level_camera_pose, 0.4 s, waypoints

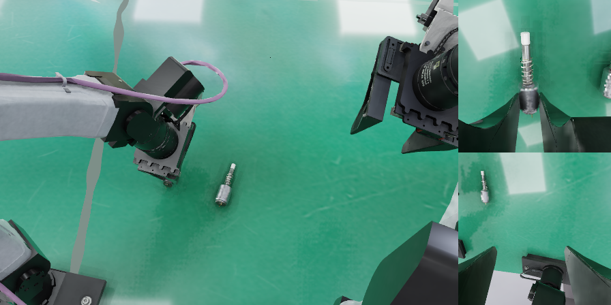R 202 464 311, -21 91 36, 93 29 -20, 74. L -103 667 359, 17 94 29, 94 -7 -33, 21. Camera 702, 0 86 52, 100 0 0
R550616328479591536593529480074 L474667340517594529594493467021

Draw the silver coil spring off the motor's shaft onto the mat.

R541624327451580536579558481059 L485658336549585521586458470008
